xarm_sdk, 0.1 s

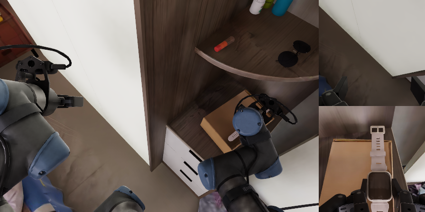R 422 -374 211, 39 -46 -80, -79 -61 -4, 37. L 379 284 414, 48 -1 -88, 0 -100 1, 88. Camera 61 7 996, 47 -1 -88, 1 -100 2
right.set_servo_cartesian([422.4, -373.8, 211.1, -177.4, -36.9, -54.0])
right.set_gripper_position(357)
left.set_servo_cartesian([378.7, 284.5, 414.3, 179.3, -28.8, 0.2])
left.set_gripper_position(850)

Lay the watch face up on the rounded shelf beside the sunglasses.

right.set_servo_cartesian([376.4, -376.9, 272.5, -174.4, -41.6, -58.5])
right.set_gripper_position(0)
